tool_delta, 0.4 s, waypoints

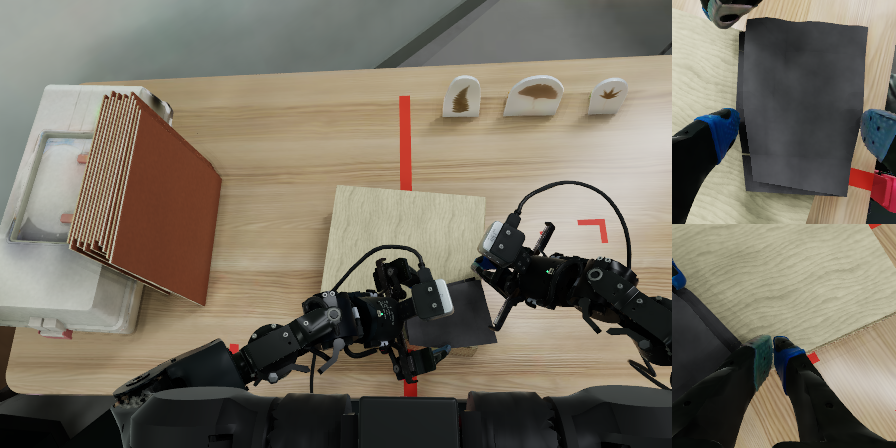R 117 826 263, -62 68 39, 53 -1 85, 0. L 53 825 189, 68 71 18, 22 4 -98, 83. Camera 928, -10 92 38, 99 11 0

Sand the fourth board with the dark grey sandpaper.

R501500500500500500500 L494489492500501500467
